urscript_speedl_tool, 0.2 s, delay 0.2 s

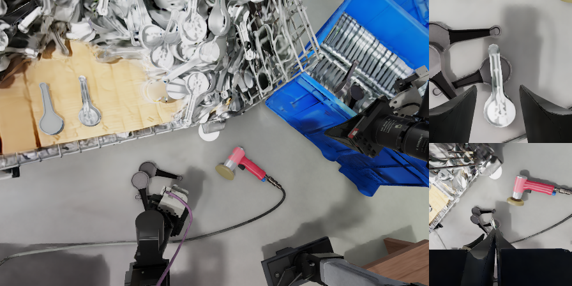R 348 482 126, -22 85 47, 78 44 -43, 0. L 21 772 -41, 29 69 66, 93 -6 -35, 50. Camera 873, 19 97 18, 98 -19 0

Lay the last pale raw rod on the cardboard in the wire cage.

speedl(in_tool([0.002, -0.004, -0.002, 0.00, 0.00, 0.00]), a=5) # right
rq_move(255) # right
speedl(in_tool([0.000, 0.000, 0.000, 0.00, 0.00, 0.00]), a=5) # left
rq_move(106) # left
